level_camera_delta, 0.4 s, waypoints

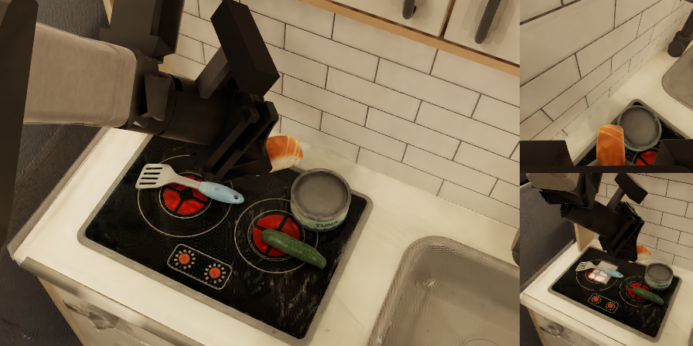R -4 593 391, 77 60 22, 31 -4 -95, 26. Camera 658, 0 85 53, 100 0 0

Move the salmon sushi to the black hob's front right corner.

R509503384502500500494
